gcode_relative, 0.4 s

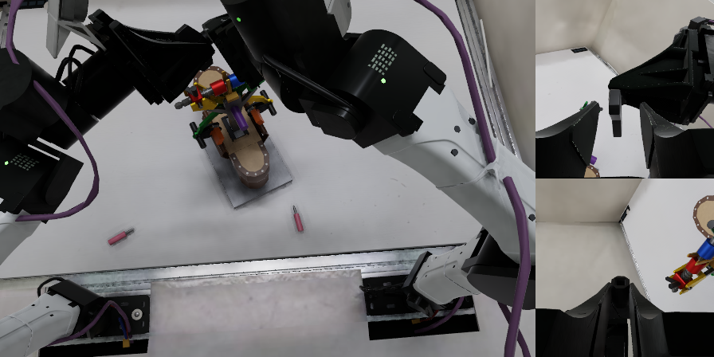R 315 12 395, 84 29 -45, -32 -39 -86, 18. L 298 46 394, 63 -77 12, -71 -50 49, 44. Camera -30 -28 804, 33 -1 -94, -7 -100 -1

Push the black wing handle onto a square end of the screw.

T1 G91 G1 X0.0 Y0.0 Z0.0 A0.0 B0.0 C0.0 S0.0
T2 G91 G1 X-0.6 Y-0.1 Z1.0 A0.4 B-0.2 C0.0 S39.4
